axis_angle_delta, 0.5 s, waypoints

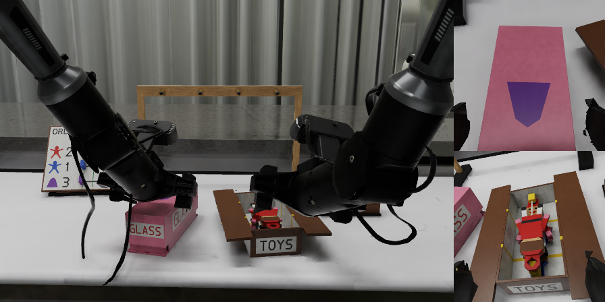R 307 -132 101, 84 30 -46, 20 -95 -25, 88. L 387 72 68, 75 -14 -64, -18 -98 -1, 88. Camera -271 -71 323, 97 5 -25, 5 -100 0

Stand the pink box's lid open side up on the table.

right position: -1.8 -0.3 3.7; rotation: 0.96 0.12 -0.24 24.5; gripper: 8.8
left position: 1.5 -0.2 -0.9; rotation: -0.87 -0.38 -0.32 1.1; gripper: 8.8
